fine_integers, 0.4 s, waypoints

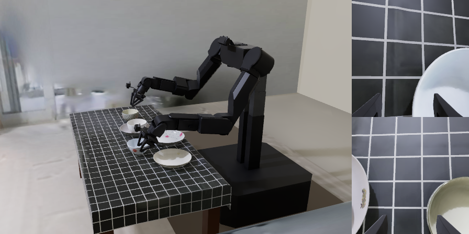R 530 -376 132, 59 6 -81, 0 -100 -8, 41. L 612 125 64, 59 -21 -78, -1 -97 25, 44. Camera 996 1682 808, -33 -88 -34, -94 35 0
52956,-37640,13185,-29156,305,-9508,4148,61221,12500,6375,27508,1073,8981,4393

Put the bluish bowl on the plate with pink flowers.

52957,-37639,13186,-29156,304,-9518,4245,61256,11646,5329,27486,1140,8745,0
